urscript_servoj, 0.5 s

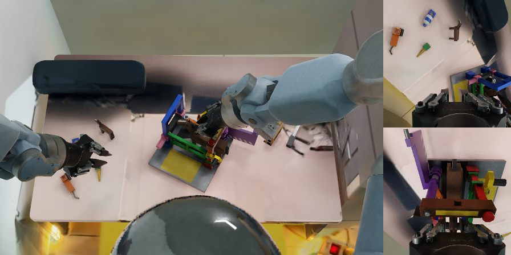R joints 44 68 -121 88 -75 5 4, 534 -66 109, 28 41 -87, -83 56 0, 26. L joints -66 -72 149 -108 150 14 13, 447 155 174, 25 -44 -86, 64 -59 48, 21. Camera 5 8 1215, 43 -5 -90, -11 -99 0
servoj([0.7600, 1.1854, -2.1117, 1.5438, -1.3156, 0.0805, 0.0770]) # right
rq_move(192) # right
servoj([-1.1471, -1.2497, 2.6068, -1.8859, 2.6212, 0.2472, 0.2301]) # left
rq_move(205) # left

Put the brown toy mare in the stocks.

servoj([0.7359, 1.2012, -2.1023, 1.5179, -1.3105, 0.0763, 0.0788]) # right
rq_move(194) # right
rq_move(201) # left
